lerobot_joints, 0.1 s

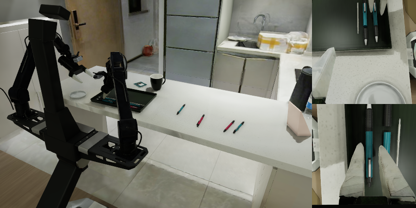R joints 43 156 -133 44 16 -50, 369 91 47, 5 47 -88, 99 8 10, 17. L joints 7 129 -82 45 -58 97, 374 243 137, 7 -85 -53, -100 -8 -1, 97. Camera -577 -764 662, 78 41 -48, 47 -88 0
{"right_j1.pos": 43.1, "right_j2.pos": 156.4, "right_j3.pos": -132.8, "right_j4.pos": 43.6, "right_j5.pos": 15.9, "right_j6.pos": -50.3, "right_grip.pos": 17, "left_j1.pos": 7.2, "left_j2.pos": 128.7, "left_j3.pos": -81.7, "left_j4.pos": 44.9, "left_j5.pos": -57.8, "left_j6.pos": 96.9, "left_grip.pos": 98}

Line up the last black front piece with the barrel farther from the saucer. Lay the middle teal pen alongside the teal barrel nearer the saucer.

{"right_j1.pos": 43.3, "right_j2.pos": 155.6, "right_j3.pos": -131.4, "right_j4.pos": 42.4, "right_j5.pos": 15.8, "right_j6.pos": -50.1, "right_grip.pos": 18, "left_j1.pos": 7.2, "left_j2.pos": 128.7, "left_j3.pos": -81.7, "left_j4.pos": 44.9, "left_j5.pos": -57.8, "left_j6.pos": 96.9, "left_grip.pos": 100}
